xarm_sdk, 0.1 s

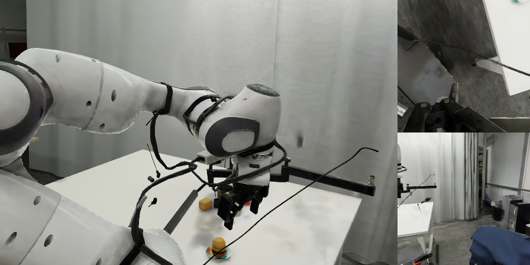R 356 -101 336, 23 11 -97, 77 -63 11, 88. Camera -395 -135 753, 95 18 -25, 18 -98 0
arm.set_servo_cartesian([355.6, -101.0, 336.3, 173.6, -13.5, 51.9])
arm.set_gripper_position(847)

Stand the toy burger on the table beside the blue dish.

arm.set_servo_cartesian([380.3, -75.4, 320.0, 177.5, -17.4, 41.5])
